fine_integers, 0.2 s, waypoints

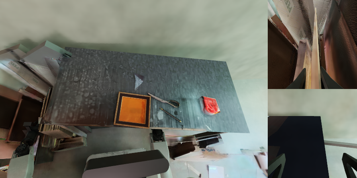R 443 -249 -235, 93 -2 -38, -2 -100 1, 89. L 444 540 -315, 90 -5 -44, -8 -100 -4, 21. Camera 178 22 726, 41 -16 -90, -12 -98 12
44284,-24924,-23468,25946,-180,17432,8889,44366,54027,-31473,26544,-1359,16670,2129

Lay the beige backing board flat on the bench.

44284,-24924,-23469,25946,-180,17432,8889,44341,53828,-31873,26530,-1340,16673,2236
